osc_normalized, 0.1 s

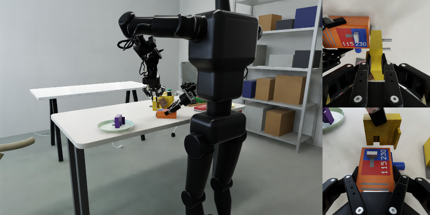R 303 97 31, 53 62 -58, 76 -65 0, 69. L 351 149 106, 31 -27 -91, 65 76 0, 22. Camera -728 878 369, 79 -57 -23, -59 -81 0

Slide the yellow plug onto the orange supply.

[0.000, 0.000, 0.000, 0.000, 0.000, 0.000, 0.35, -0.006, -0.010, -0.010, 0.001, -0.004, 0.002, 1.00]
